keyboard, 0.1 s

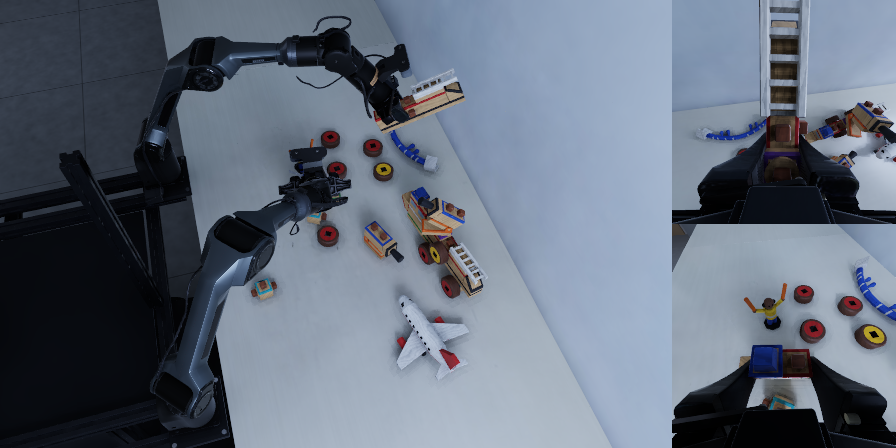R -53 1056 829, -7 71 70, 100 0 10, 66. L 142 870 882, 65 76 3, 9 -4 -99, 31. Camera 1129, 0 83 56, 100 0 0

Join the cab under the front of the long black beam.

R> d1 z11 L> x11
